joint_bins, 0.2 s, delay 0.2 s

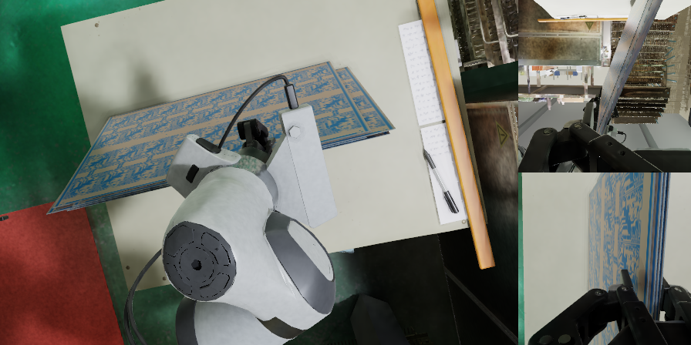R joints 49 45 3 -77 -19 126 -63, 519 291 1138, 24 -7 -97, -82 -54 -17, 25. L joints 93 69 -18 -72 -32 74 142, 285 717 1052, 54 -83 -16, 84 55 -1, 88. Camera 580 282 1867, -13 2 -99, 33 -94 -6

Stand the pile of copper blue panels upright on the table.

127 134 129 139 130 120 124 72 128 127 129 127 128 129 129 255
